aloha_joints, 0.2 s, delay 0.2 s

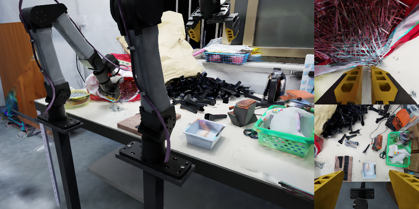R joints -12 76 99 -83 -6 -11, 274 -271 326, 49 0 -87, 1 -100 1, 93. L joints -5 83 29 -4 -9 -12, 307 232 28, 54 12 -84, 17 -98 -2, 12. Camera -377 -501 337, 78 53 -33, 57 -82 0
[-0.079, 1.443, 0.507, -0.074, -0.157, -0.201, 0.13, -0.204, 1.327, 1.721, -1.455, -0.098, -0.192, 1.00]

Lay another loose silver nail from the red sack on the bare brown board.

[-0.064, 1.493, 0.554, 0.061, -0.149, -0.171, 0.13, -0.204, 1.327, 1.721, -1.455, -0.098, -0.192, 1.00]
